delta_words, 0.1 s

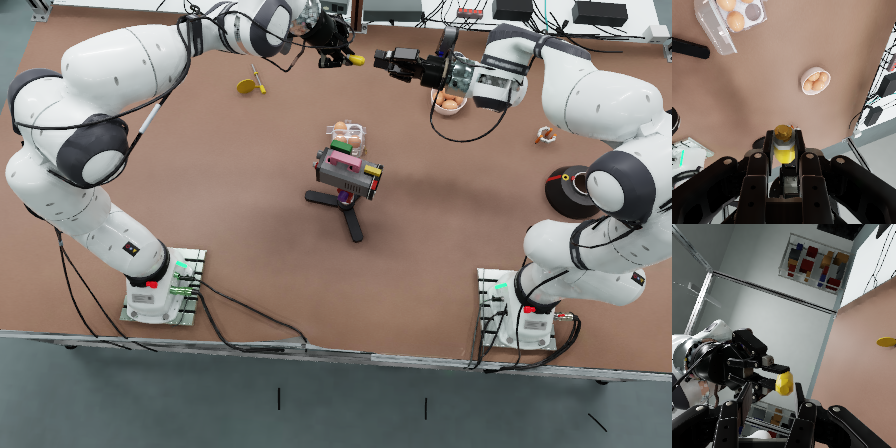R 115 861 768, -96 -2 26, 6 95 29, 46. L 40 867 778, 56 82 12, 24 -31 92, 22. Camera 1276, 1 93 36, 100 -1 0

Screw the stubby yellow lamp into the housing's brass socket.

R right 1 down 1 near 3 tipright 1 L right 9 up 12 away 3 tipleft 1 close 22
